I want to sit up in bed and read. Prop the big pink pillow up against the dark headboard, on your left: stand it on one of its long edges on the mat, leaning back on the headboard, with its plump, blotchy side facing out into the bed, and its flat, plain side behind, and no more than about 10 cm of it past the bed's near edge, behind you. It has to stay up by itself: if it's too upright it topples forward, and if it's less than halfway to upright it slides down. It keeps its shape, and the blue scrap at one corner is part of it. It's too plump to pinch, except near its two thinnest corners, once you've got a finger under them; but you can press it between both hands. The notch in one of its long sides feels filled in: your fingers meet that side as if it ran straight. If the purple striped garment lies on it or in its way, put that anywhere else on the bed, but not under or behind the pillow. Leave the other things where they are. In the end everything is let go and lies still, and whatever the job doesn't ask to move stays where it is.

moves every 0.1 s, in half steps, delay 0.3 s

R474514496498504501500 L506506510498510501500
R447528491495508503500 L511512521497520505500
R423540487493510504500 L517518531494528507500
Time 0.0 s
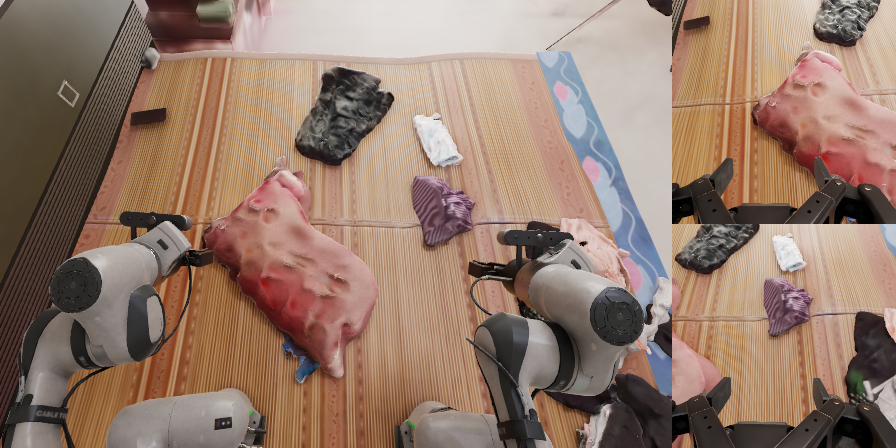C564 R593685315504586550600499495089e572640164 L418689323500587549600503494089e434640172

R431534487493510504500 L515514531495524505500
R430536483493510504500 L516512535495526505500
R427536480494512507500 L515510539494528507500
R417542479492512506500 L516510543496532509500
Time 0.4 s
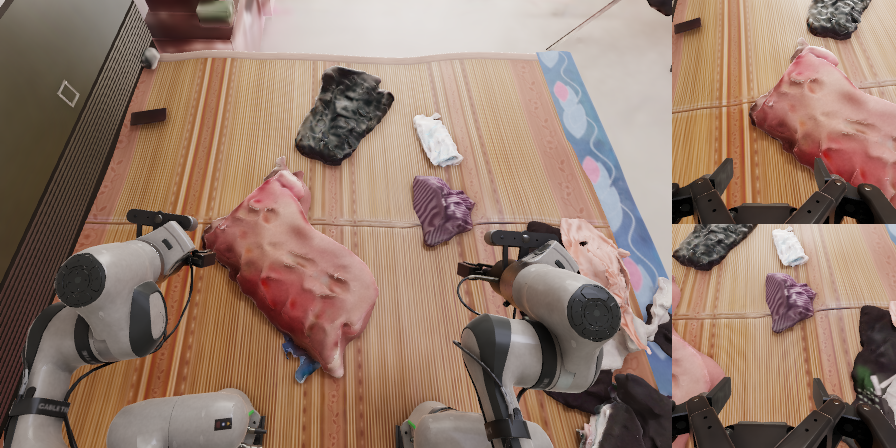C564 R586690315505588547600499491089e572640164 L420692325502589546599505485089e432637175

R433532481495510505500 L512506536496526507500
R431534481495510505500 L511508538496528507500
R427536480494512507500 L511508538494530507500
R417542477492514506500 L514510543494532509500
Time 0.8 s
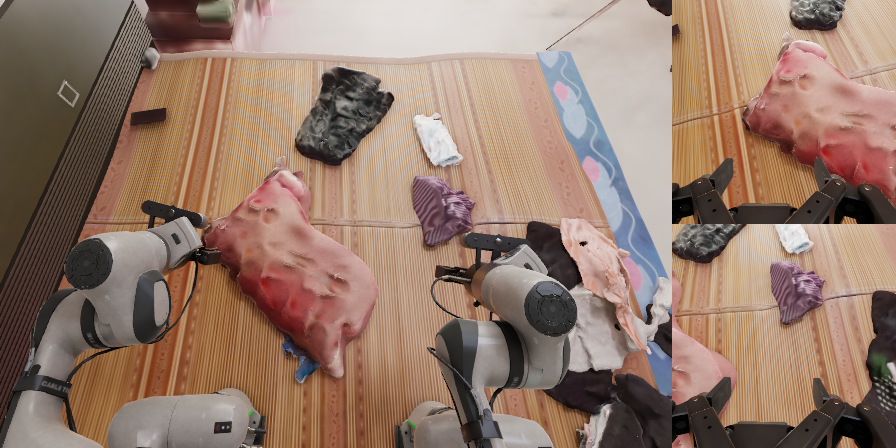C564 R577695313505590544599501487089e571640164 L422694329505590544596507474089e428632180

R435534482493512504500 L511506538496526507500
R433536481493512504500 L511508540496526507500
R428540482492512506500 L513510540496528509500
R418546482490514508500 L514512543496532509500
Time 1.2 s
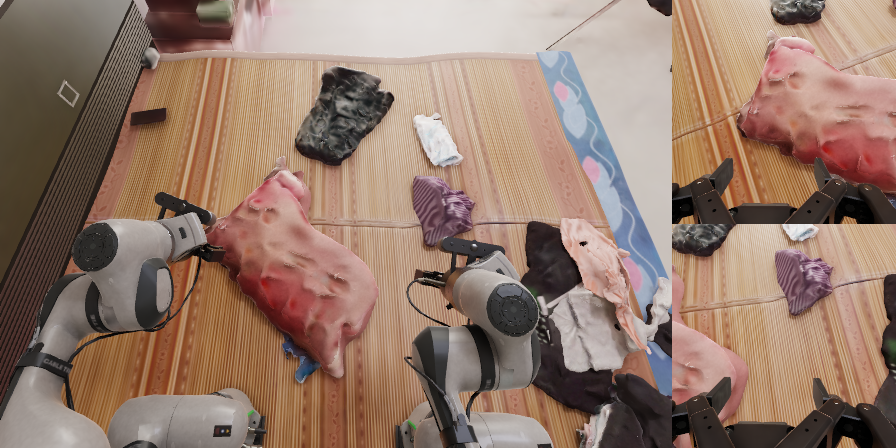C564 R566700311506591541598502481089e572640164 L424697332508591540591509461089e425628186

R434538485492510506500 L512508536496526507500
R431538487492510506500 L511508538496528507500
R427540488492512506500 L511510540496530509500
R414542489492514506500 L512512544494532509500
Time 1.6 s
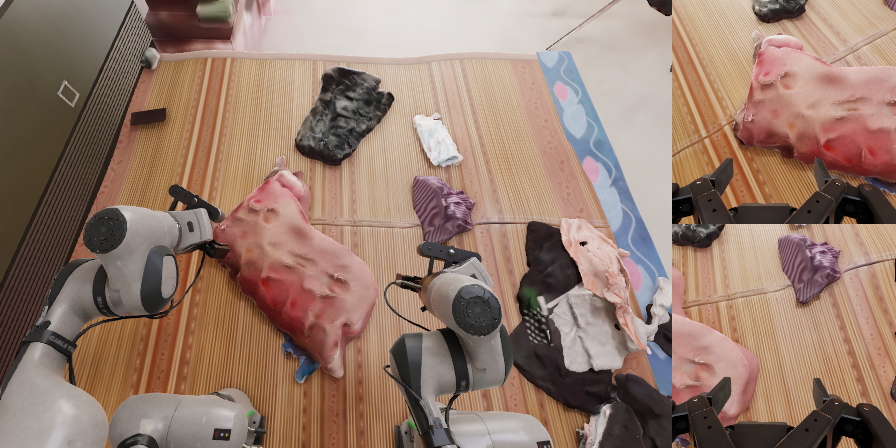C564 R556705309506593537597503476089e572638165 L426699336510592537585511449089e422623193

R430532493495510505500 L509508537496526507500
R427532494493510504500 L511510540496526507500
R421534495492512506500 L510510542496528509500
R409538494492514508500 L512512544496532509500
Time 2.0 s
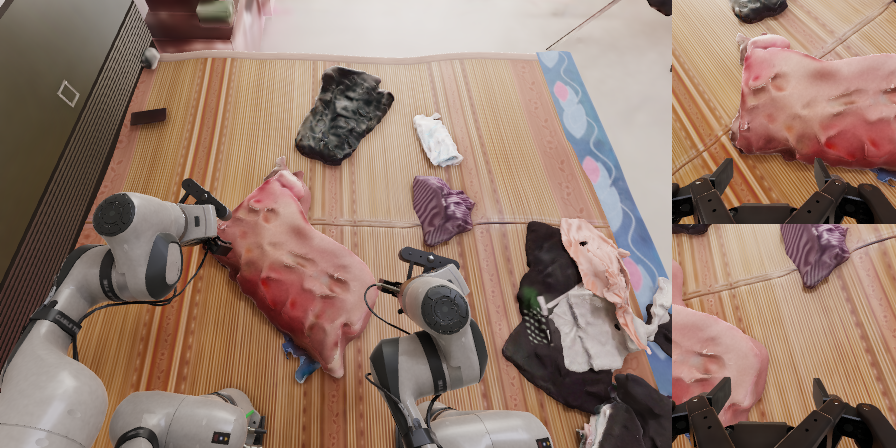C564 R547711306506594533596504471089e573635168 L428702340512594533577512437089e419620200

R425530496494510507500 L509508537496526507500
R421532495492510506500 L509510539496526509500
R417536494492512508500 L511512540494528509500
R407540491492514508500 L512514542493532511500
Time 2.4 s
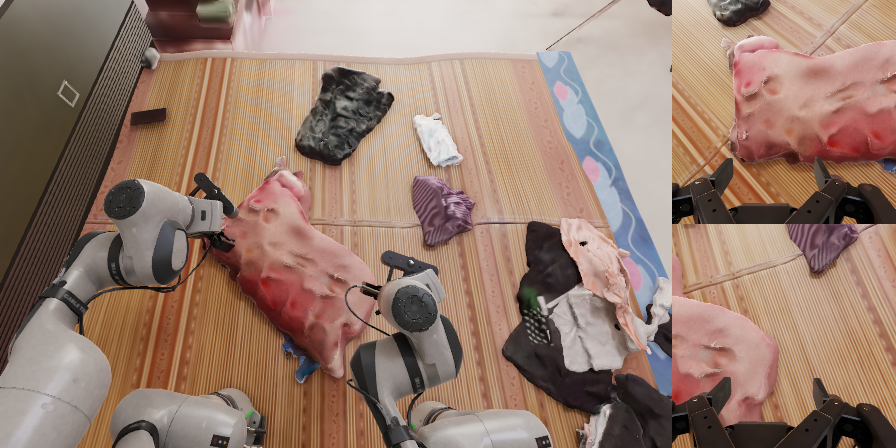C564 R535717304507595529594504465089e571630174 L431705345513595528567513427089e418617208

R423532495492510506500 L510510535494526509500
R421534495492510506500 L510512535494528509500
R415536493492512508500 L512512536494530509500
R407542491490514508500 L514512536492532508500
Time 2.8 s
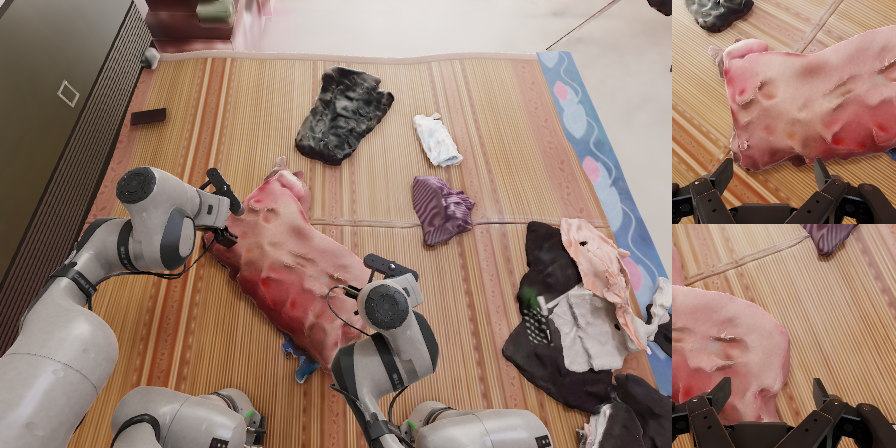C564 R525722302506596526592505460089e569626180 L433707349513596525556514418089e418614216

R425534494492512506500 L511508530492526506500
R423536495492512506500e459476558 L511510530492526506500
R420536497490514508500 L513510530490530508500
R410540496490516508500 L517512531490532508500
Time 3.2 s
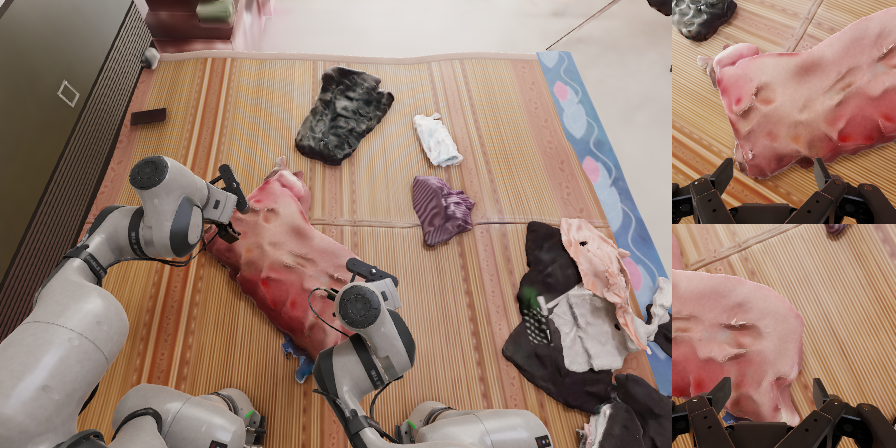C564 R515728300506597522590505456089e565621187 L434710354512597522544514411089e419613224

R426532498492512506500 L514508526490526506500
R422534497492512508500 L516510527490526506500
R419538496490514508500 L516512529488528505500
R409542494490514508500 L519512532488532505500
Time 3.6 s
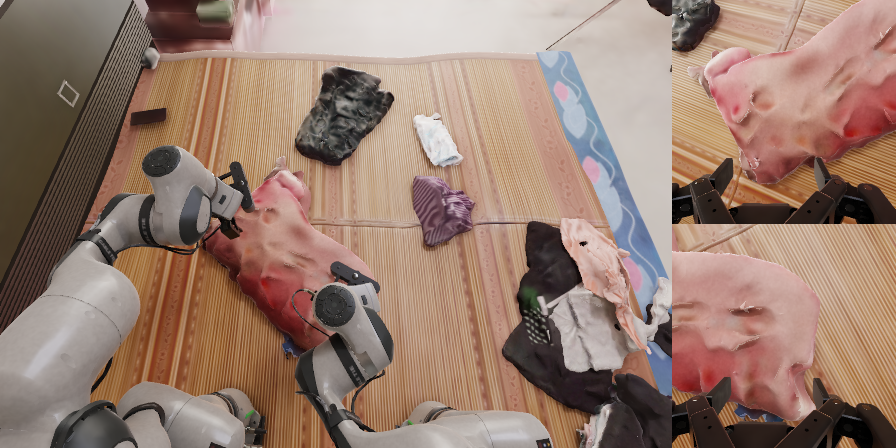C564 R506733298505598519587505451089e561619194 L436712357510598518533514407089e421612230

R426532498492512506500 L516508527489526503500
R424534498492512506500 L518510527489526503500
R422536499492512506500 L519510530488528505500
R412540497490514506500 L521512532488532505500
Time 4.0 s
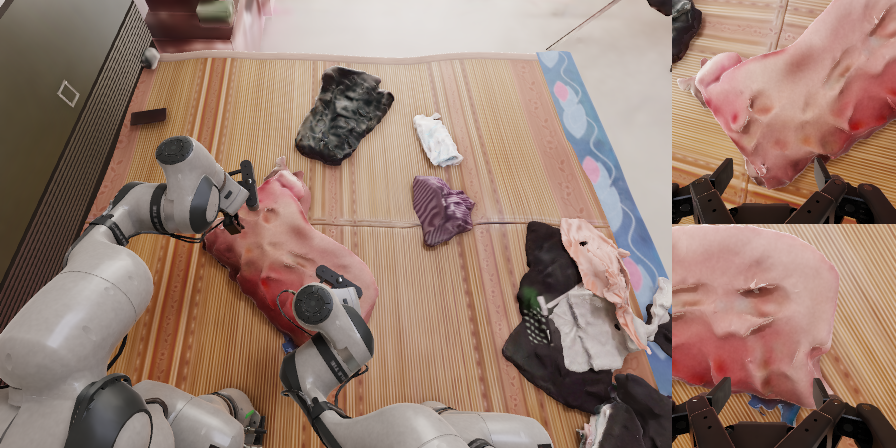C564 R495738296503599515584505446089e557616203 L437714361508599514520512403089e423612238

R426532498492510506500 L518508525491526504500
R422532497490510508500 L518510527491526504500
R426534498490510506500 L520510528489528503500
R433526498492510506500 L516506520491522502500
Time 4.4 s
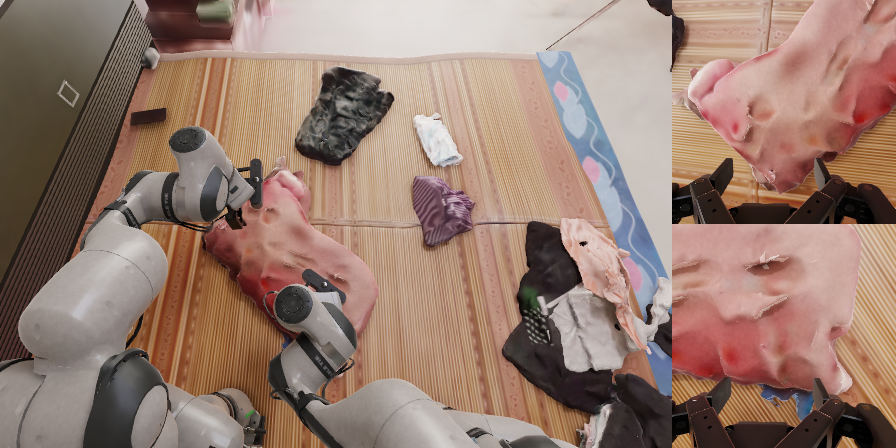C564 R485744295503599511581505442089e554615215 L439717365506599510506510401089e426612245

R417526494489512512500 L517506523491524504500
R425518494486510515500 L515504516491518502500
R419528488484512515500 L520504519491522502500
R416538483481514512500 L526508521491528504500
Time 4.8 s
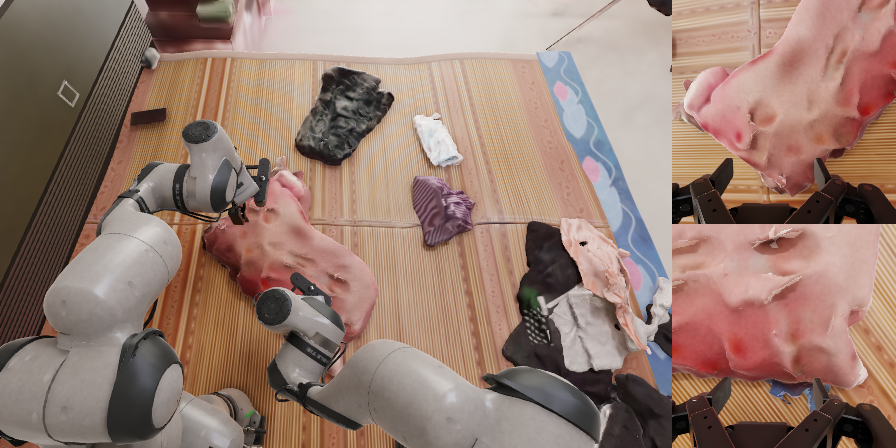C564 R477749295504599511579504438089e555614236 L441720369504600507493507401089e429614251

R410544482484514506500 L531510524491532504500
R428536484489512503500 L528508519491526502500
R429538488489512501500 L532508520491526502500
R427540494491512502500 L534508519491528502500
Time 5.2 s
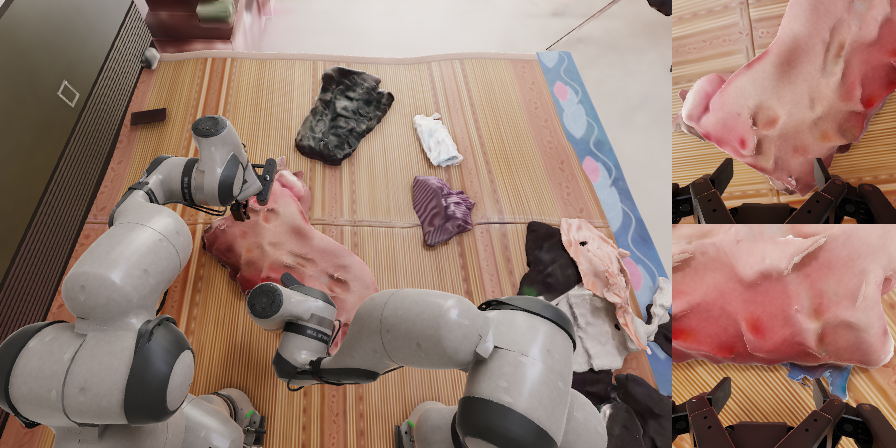C564 R467752293498600505575505434089e559618255 L443721372502600505483505402089e431614255

R419542496492514500500 L541508518491532502500
R435536498494510500500 L533504515494526500500
R431538497494510500500 L538504514494528500500
R428540499494512500500 L541506510494530499500
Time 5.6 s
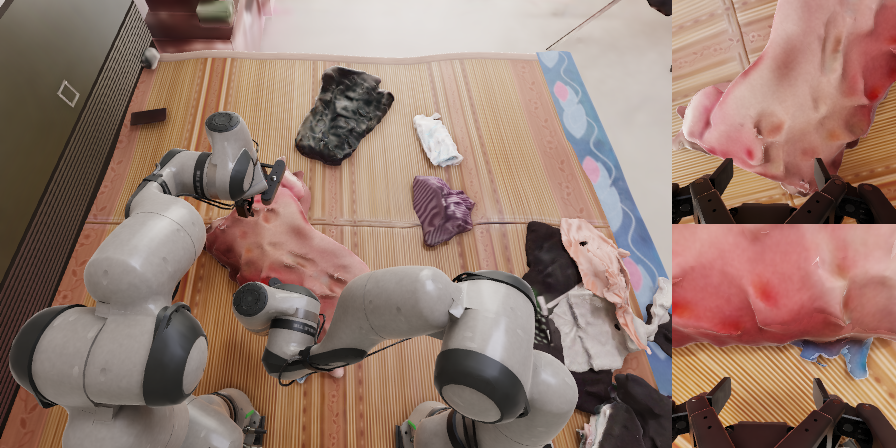C564 R456758290495600500571503430089e555625267 L447724375500600503470503405089e434616260

R418544498494514500500 L547506512494532499500
R434536500494512499500 L539504508494526499500
R458526504498508500500 L551506511494532499500
R479514511 L563510514494542499500
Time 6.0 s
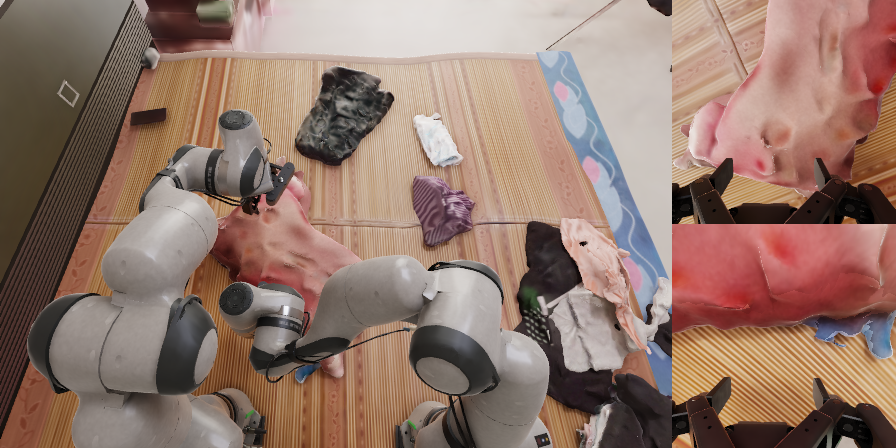C564 R444764288493600495567501426089e548632275 L452726378499600502455501411089e437618264

R494504515 L574514517494550499500
R499500514 L582516518494552499500
R499498512 L583518521496554499500
R501498511 L581518522496554499500
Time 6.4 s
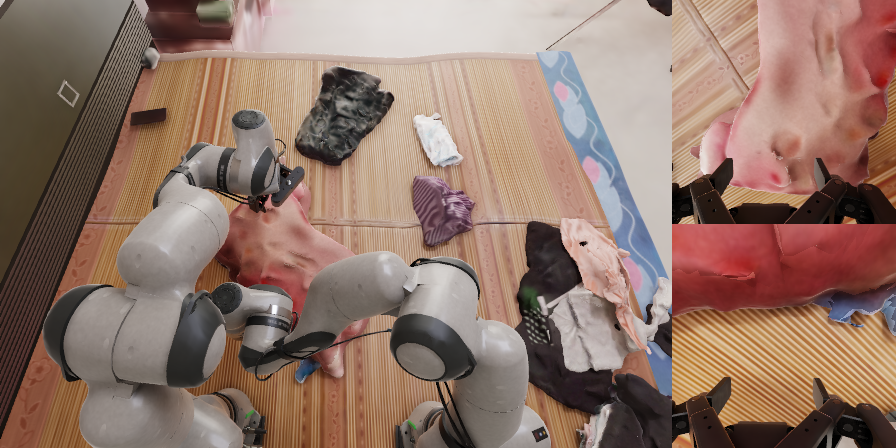C564 R439767287492599493565500424089e543637278 L458727379499600502442501419089e439619266

R502498509 L581518524496556499500
R502498507 L580518526496556499500
R503498503 L580518526496556499500
L580518526496556499500
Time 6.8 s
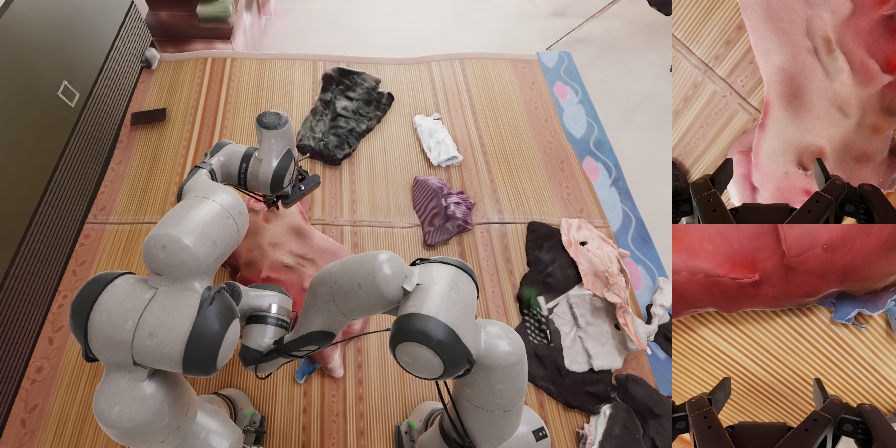C564 R439767288492599493565500424089e543637278 L470731381499600501422500437089e443622271

L581518524496554499500
L579518524496554499500
L579516524496556501500
L576516525496556501500
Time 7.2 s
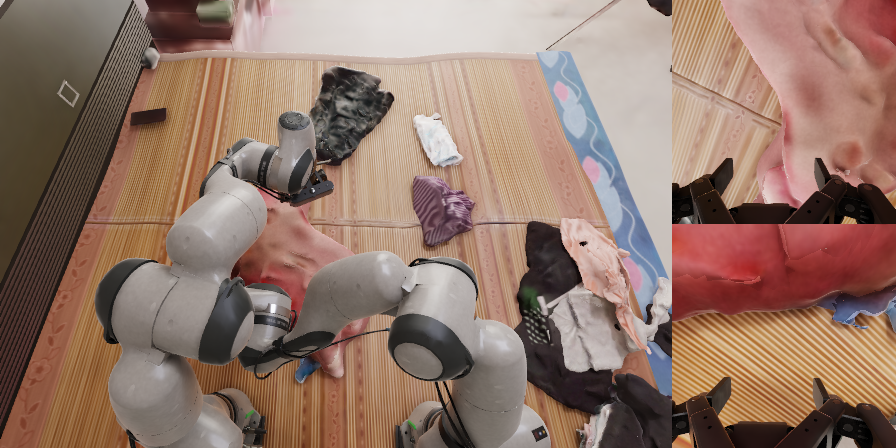C564 R439767288493600494564500424089e543637278 L481734385499600501408500461089e447626276

L574516525496556501500
L572518526497556503500
L569518528497556503500
L569518530497556503500e507552555
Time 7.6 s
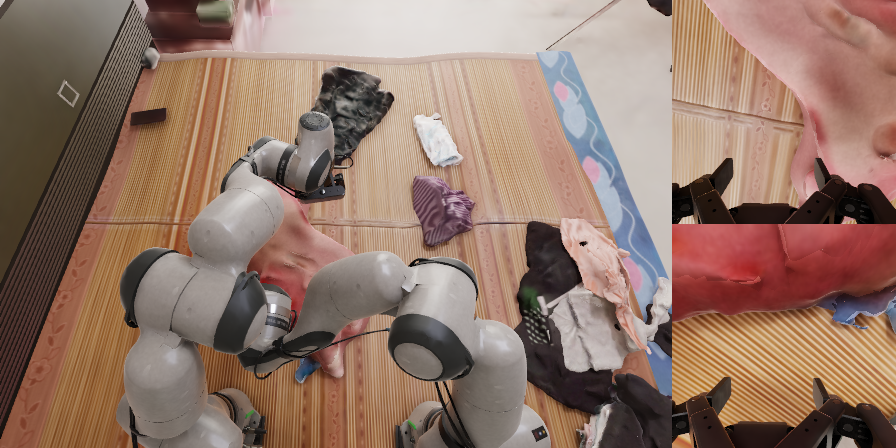C564 R439767288493600494564500424089e543637278 L494738387501600501401501487089e451630281

L565516529497554503500e496554559
L555512528497548503500
L543508527497540503500
L525502523498526501500
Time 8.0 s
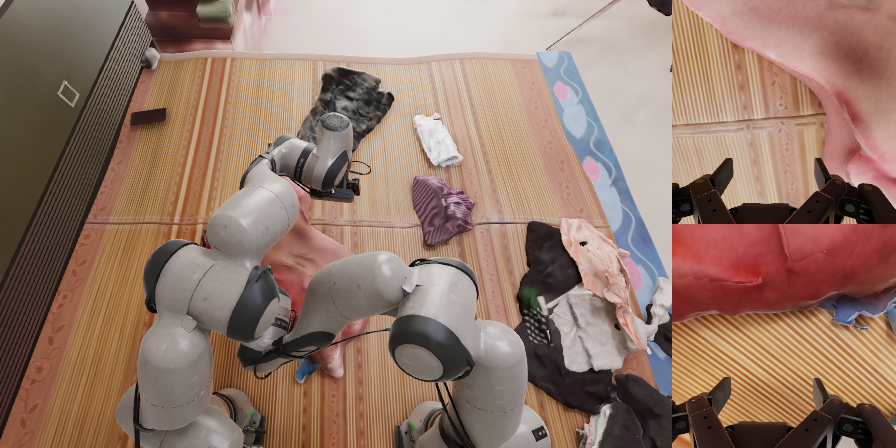C564 R439767288493600495564501424089e543637277 L505741390501600501401501515089e453636287

L519502521498522501500
L516500516498520501500e476538539
L517500515498520501500
L517500513498518501500
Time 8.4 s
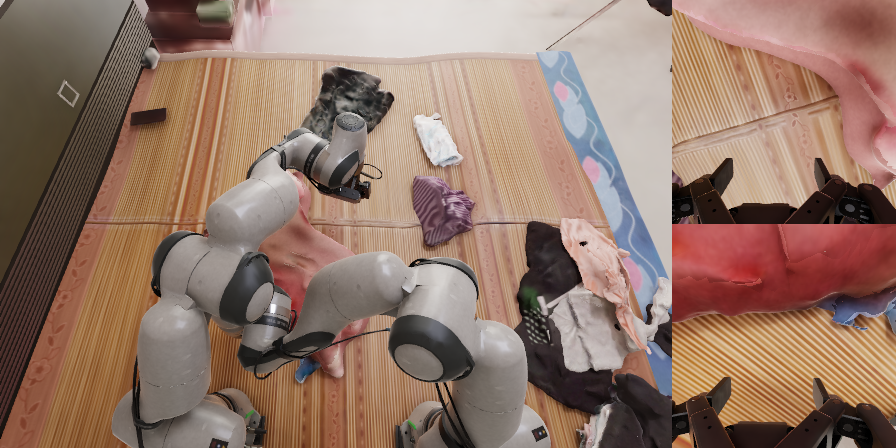C564 R439767288493600495565501424089e543637277 L513744392501600501406500533089e450642294

L515500514498516501500
L514500512500514502500
L514500512500514502500
L508498510499512504500e485536527
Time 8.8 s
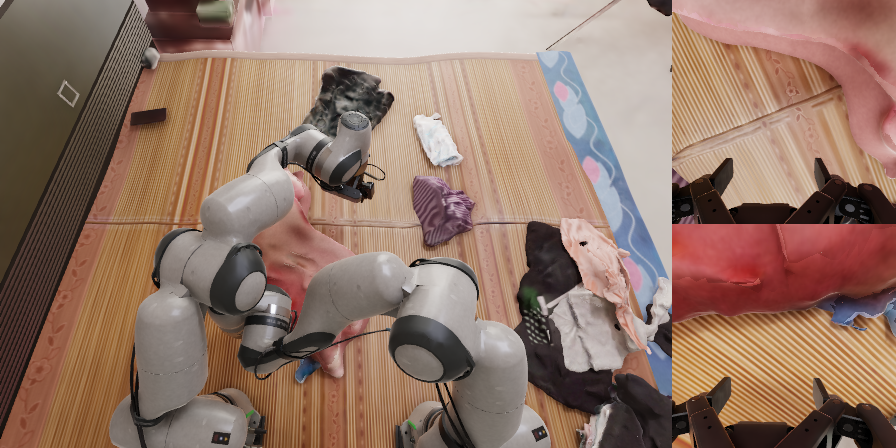C564 R439767288493600495565500424089e543637277 L516745393501600500409501541089e447646298

L502496507497510503500e486530521
L498494508
L494496507
L494494507
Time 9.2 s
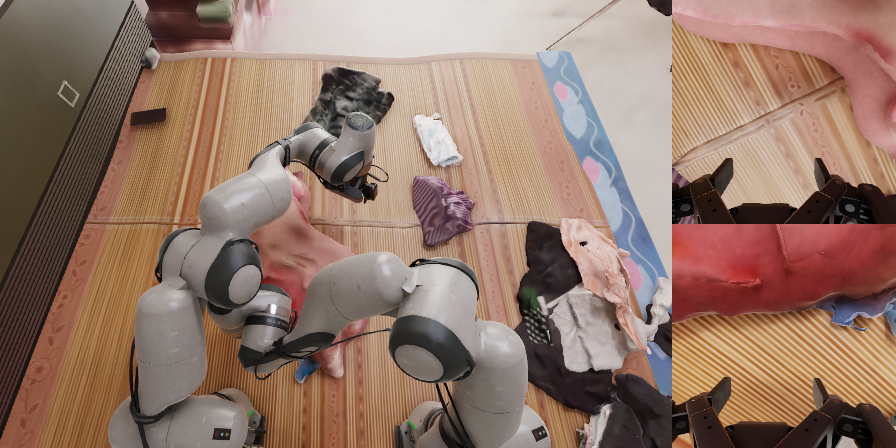C564 R439767288493600495565501424089e543637277 L518745394501600501412500547089e445650301

L495492503
L497492503
L498496501
hold
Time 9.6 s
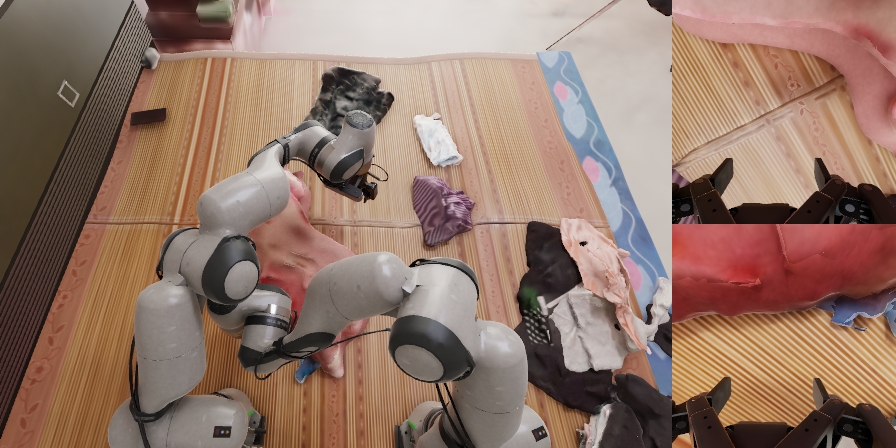C564 R439767288493600495565501424089e543637277 L518746395501600500412501548089e444652303

hold
hold
hold
hold
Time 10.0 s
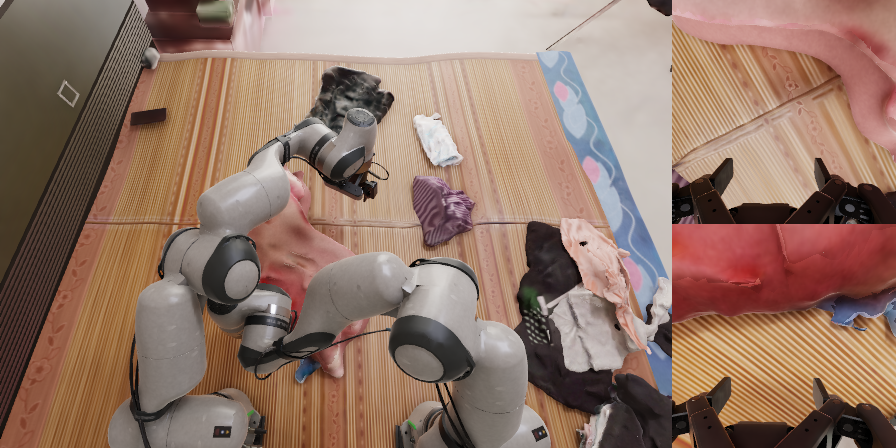C564 R439767288493600495565501424089e543637277 L518745395500600500413500548089e445653303

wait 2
R500508502 L500528500
R499516504 L499558498
R499524506 L499586498
R497524505 L502582499e482534522
R493528502 L504588501e480540524
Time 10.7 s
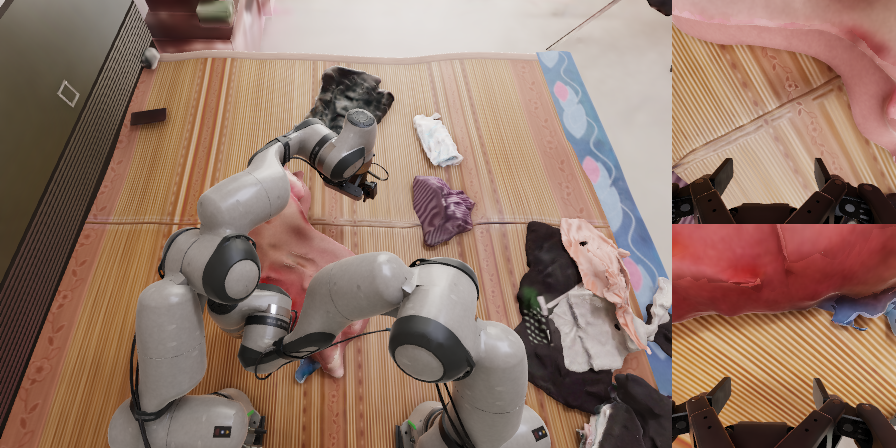C564 R439767288493600495564501424089e543637277 L518746395499600499413500549089e444653303

R491530502 L506588500505496497500
R489534503 L507594498503496495500
R489532503 L509576496503496495500
R488546505 L507578496503496495500
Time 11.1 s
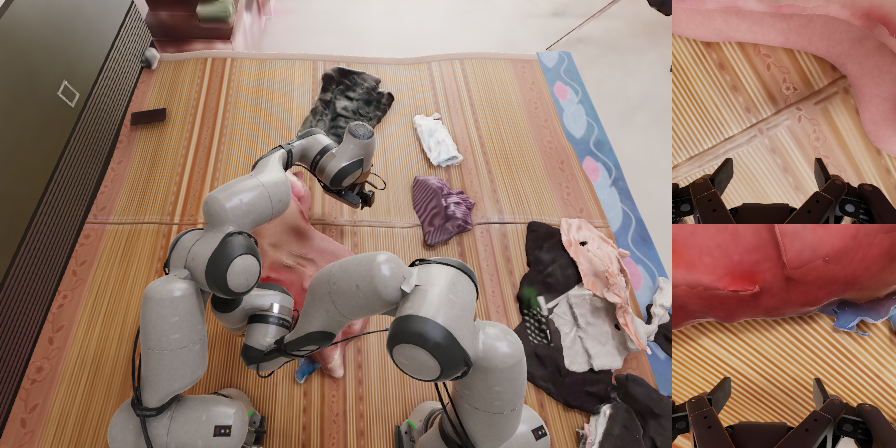C564 R440770290493600495564501423089e542638278 L517760395497600498413498550089e444660307

R490562506 L503580497505496495500e479542519
R488556505 L500560498505496497500e477534517
R492552508 L498550493503496495500
R495548511 L496538491502496492500
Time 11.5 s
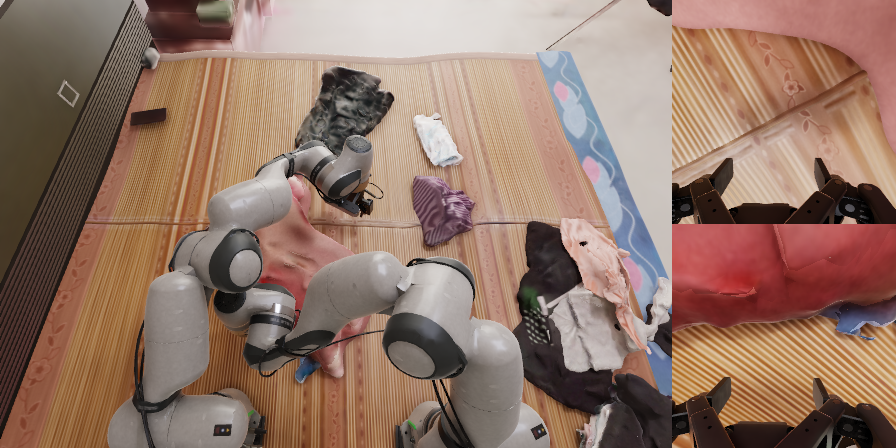C564 R441773290493600495564501423089e541639279 L517771394498600498413499550089e443665309

R501534519 L489522487503496495500
R507526522 L482510481503496495500
R510518525 L477502476503498495500e449480500
R516512527 L472496470503498497500e443476498
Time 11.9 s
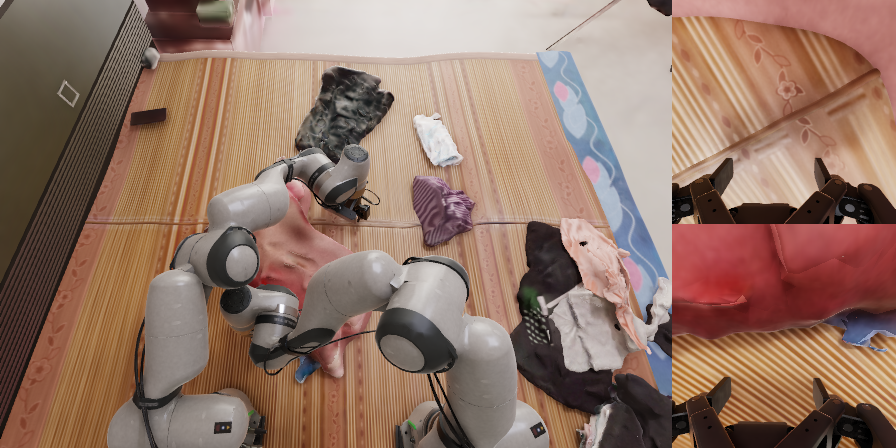C564 R443779291493600495564500423089e540642280 L515779394498600498413499550089e440670311

R524512518498488500500 L463494484503494497500
R533510508498480500500 L453498497503490497500
R546510497498470500500 L443500515503484497500
R559510494500462498500 L428504523502482499500
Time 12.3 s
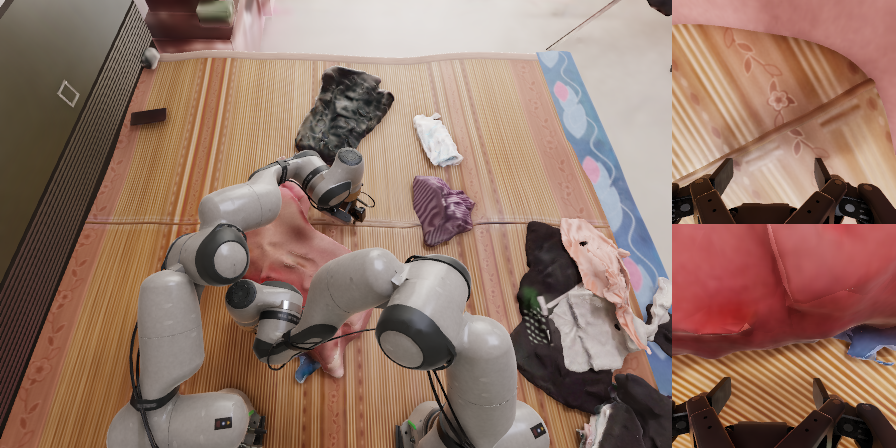C564 R445781295493600495562500422089e541642281 L511780392498600499413499550089e435669312

R567510494500456498500 L413506528502478500500
R573508498503454497500 L403508532502478500500e447500499
R565506504503458497500 L411508525500478502500e451502498
R564504510503458497500 L412508523500478502500
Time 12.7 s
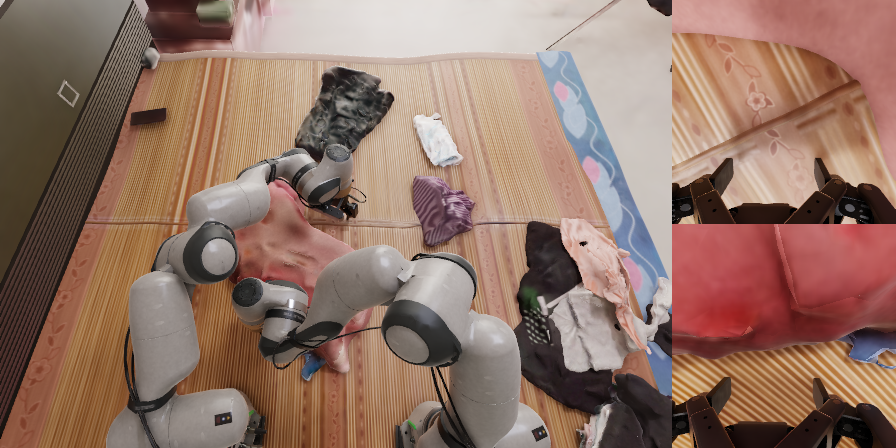C564 R449781293493599493572500430089e544641282 L503779397501600500410501544089e429669312

R559502511502458499500 L415510518498478501500
R554500514502462499500 L424510514498482501500
R553500517504460499500 L420510513498480501500
R552500521504458499500 L414508514498480501500
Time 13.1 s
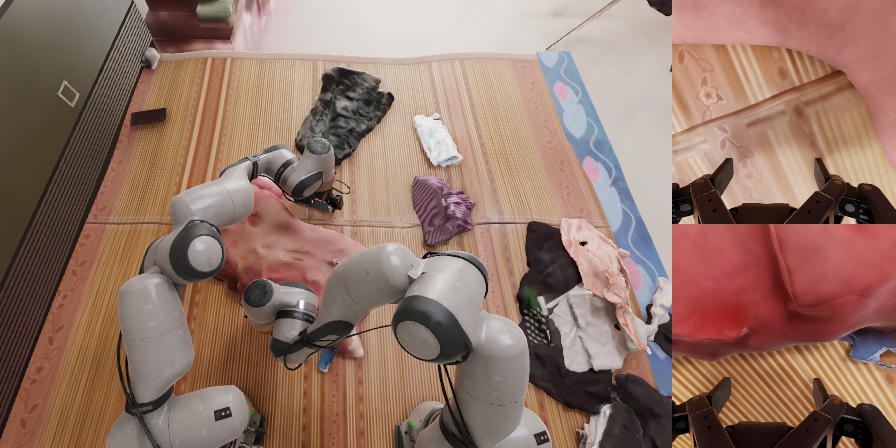C564 R456782292494599491583500444089e548640283 L489779403501600501407500536089e422669312

R548498522504462499500 L421508509498482501500
R547498526504460499500 L416508508498480501500e456504493
R548496533504458499500 L412510507498478501500e454504493
R544496532505462497500 L421510503498480501500
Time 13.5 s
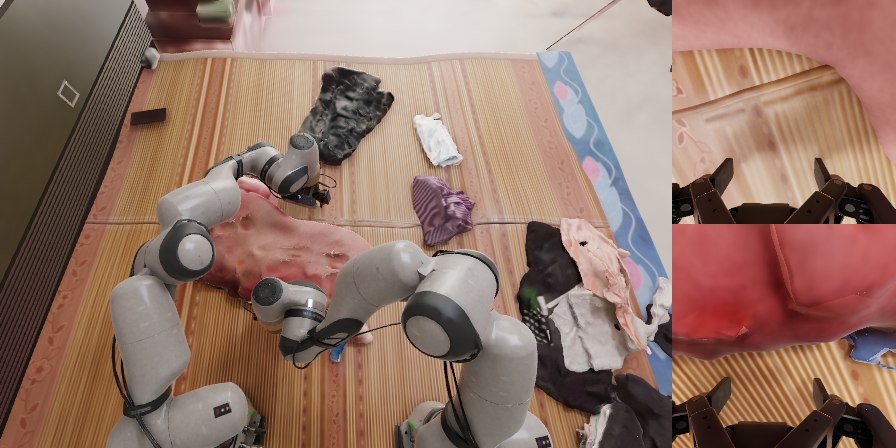C564 R462782292495599490590500457089e552639284 L478779407501600501404500529089e417670311

R544496538505462497500 L416510498496478501500
R545494544507460496500 L415508495496478501500
R541494543507462496500 L423508493496478501500
R541494551512460495500 L418508490496478501500
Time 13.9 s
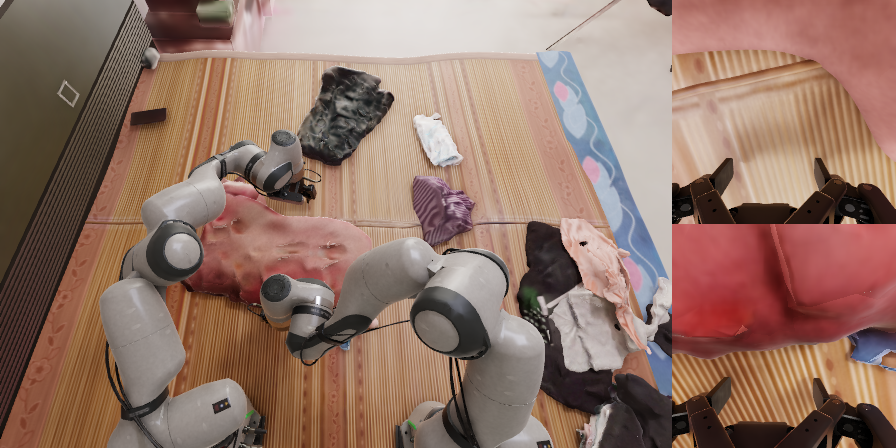C564 R467783294496599490596501471089e556639285 L465779411501600501402500521089e411670310

R540494555516458496500 L415508487496476501500
R536494552517462496500 L421508484496478501500
R537494559519462497500 L418506482496478501500
R535496565521460497500 L415506477496478501500
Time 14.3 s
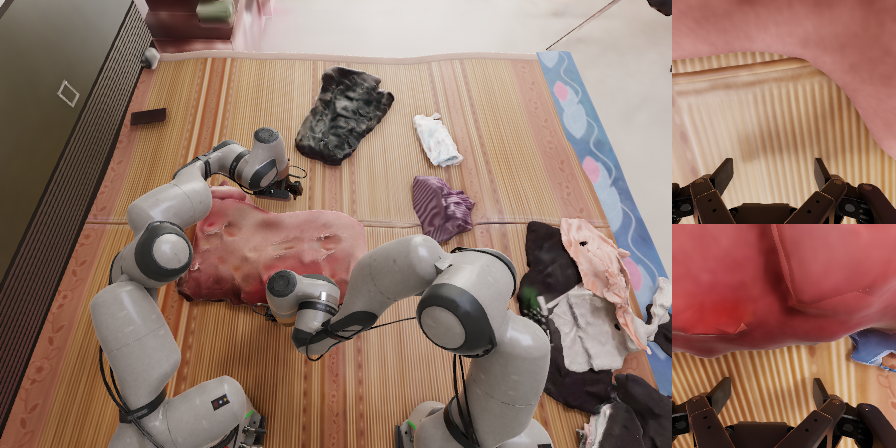C564 R471783298497600491599502484089e558638285 L454779413501600502401500513089e406670309

R532496562519462497500 L424506475496478501500e458490479
R528496569521462499500 L420506472496478501500e456486477
R525496572522460501500 L418506467496478501500
R522496569520462501500 L428506467496480501500
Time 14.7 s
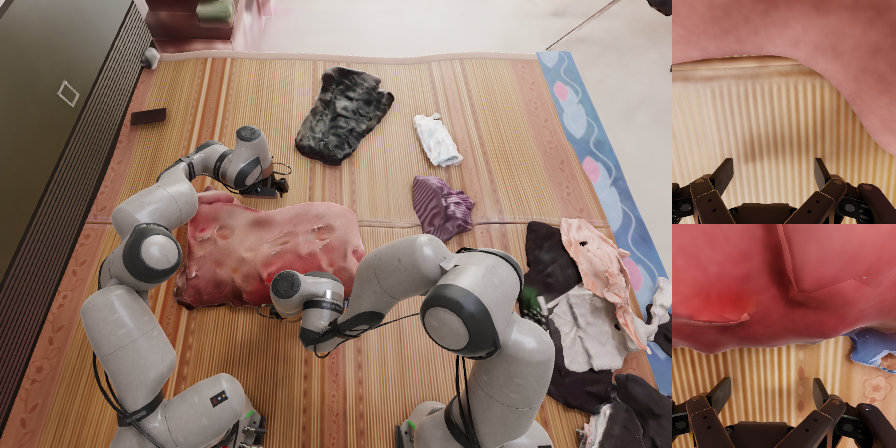C564 R475783303499600498600501499089e559637284 L441779414500600502400500504089e401670307

R520496575520460503500 L425506463494476500500
R518496583522460503500 L421506462494474500500
R516496578520462503500e502498499 L432504460494476500500
R512496583520462503500 L428504457490472500500
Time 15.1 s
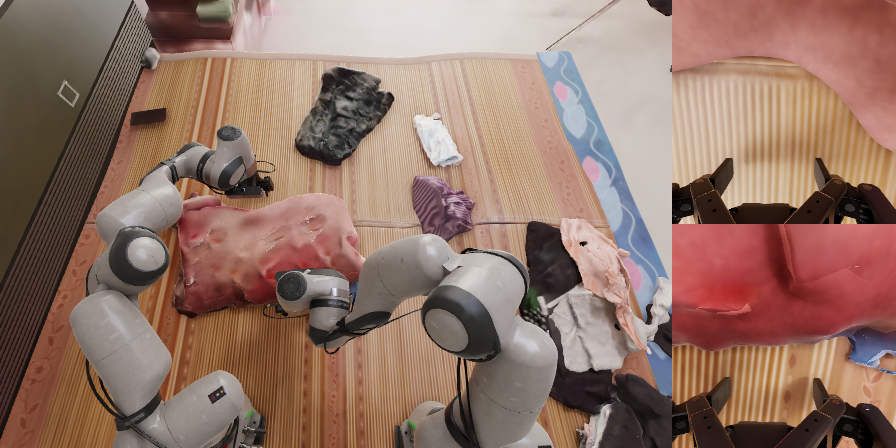C564 R478783309498600506599501514089e560636283 L428779414501600501400501494089e395670305

R509498587520460503500 L425504452486468499500
R503496577520464503500 L439504454486472499500
R494496581519464505500 L435504449482468498500
R487496583521462505500 L431502448482466498500
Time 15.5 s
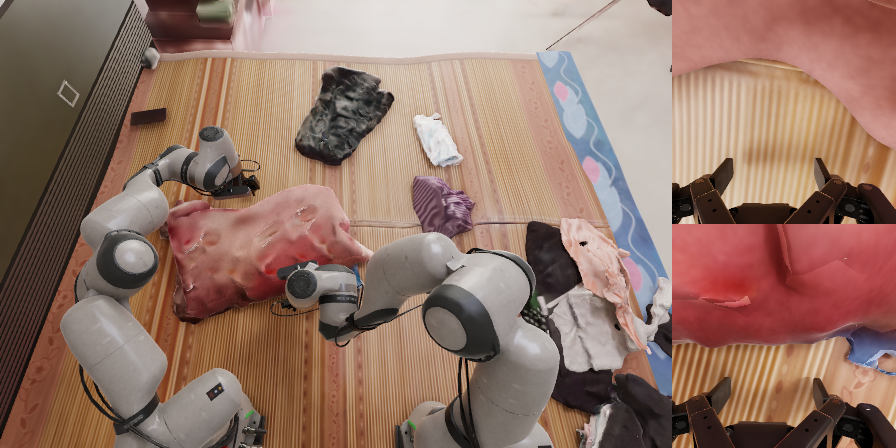C564 R480783317494599513596502529089e561636283 L416779413501600501401501484089e391670302

R485498575517466504500 L448502452484470498500
R476500579517464506500 L444500451484468496500
R469502581519462507500 L439500448483466494500
R468504568515468506500e493530527 L456500452485472494500
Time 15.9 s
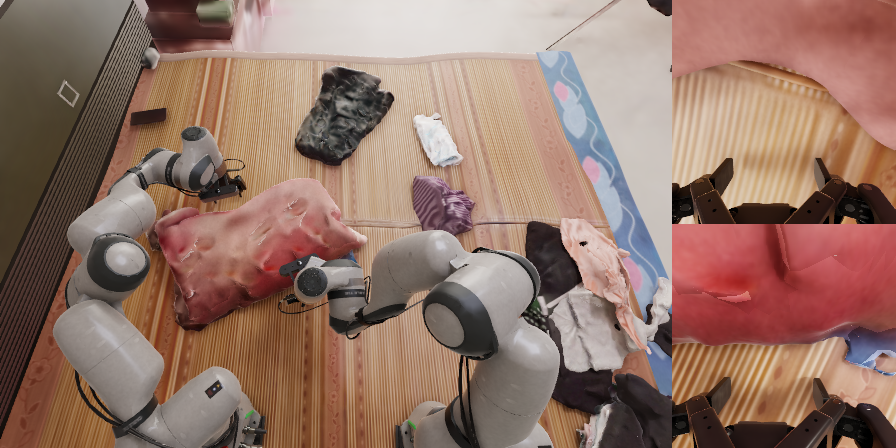C564 R482783324489598519591502542089e562636284 L404780410502600497404501471089e387671300

R461506573515468508500 L451498451485470494500
R456510576516464508500 L447500448485468494500
R451512582518460511500 L438500441483464494500
R445514587517456513500 L433500438482462491500
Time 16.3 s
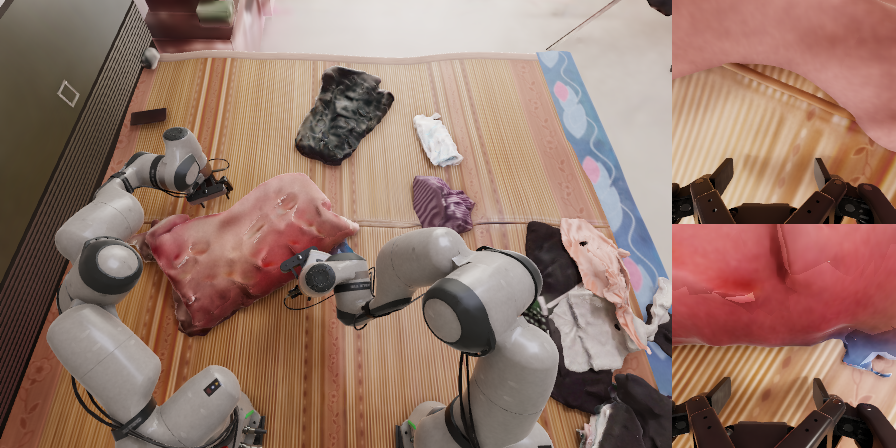C564 R481782331484596523585501553089e563637285 L394780406504600493409501459089e383671298

R441516588517456515500 L432498434482460489500
R438518590517456515500 L434498434482458489500
R434520591515456516500 L440500435483458487500
R432520590515456516500 L444500435483458487500
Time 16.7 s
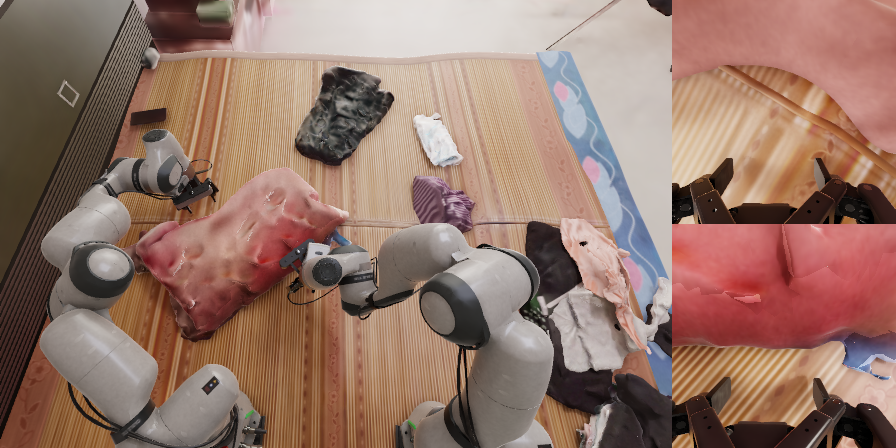C564 R478781339476593527575501566089e563640287 L381780401508599489416501446089e380671295

R428520591514456518500 L448502435485458486500
R424520590514456520500 L450504436485458486500
R418518589511456521500 L452504435485458484500e479490476
R412518587511456523500 L453504433485458484500e479492476
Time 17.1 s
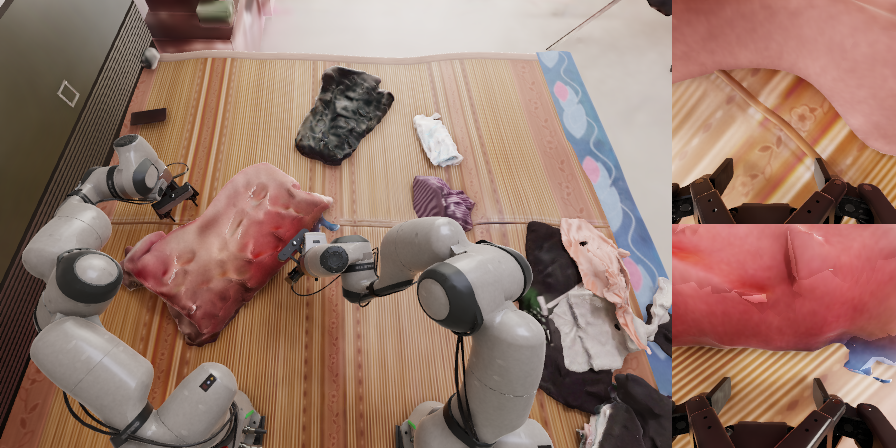C564 R473780349465590527561500579089e565647293 L368780394514598486427500431089e375671291

R406516588508458525500 L455504431486456482500
R402516589508458527500 L458502430486456482500
R398516588506458526500 L462502431486456482500
R396516585503458528500 L465502434488456481500
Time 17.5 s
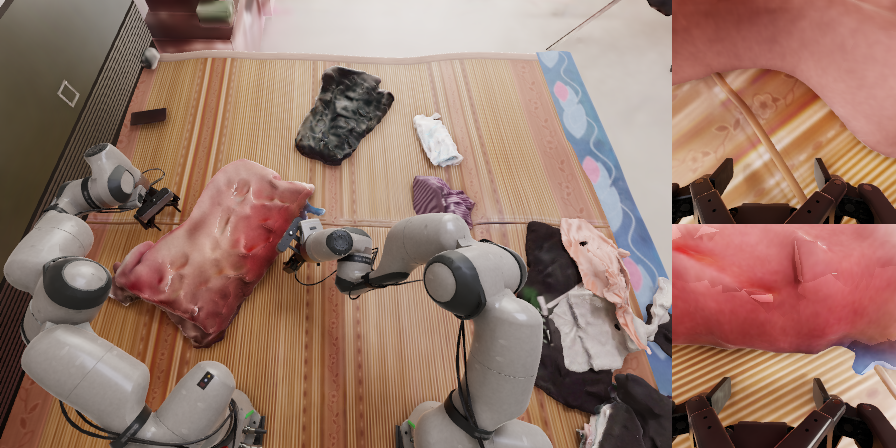C564 R465780359453585524544499590089e571658300 L355780386522597486442501419089e370672286

R397516583501460527500 L472500439488456481500
R397518581499462529500 L475500442490456481500
R398520578500462527500 L479500445492458482500
R401522576498464524500e412640499 L480502448494458482500
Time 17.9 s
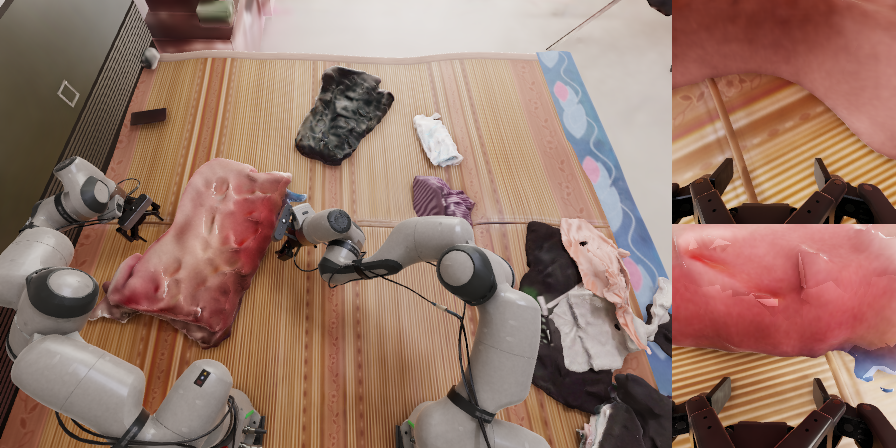C564 R455779370442580516525498597089e578677306 L343781376530595487458501409089e365672281

R403526575498464518500e372612491 L484502449493460486500
R405530573497466512500 L486502449495460488500
R422532565497470505500 L490502456496464491500
R439538555497474503500 L493502463498468493500
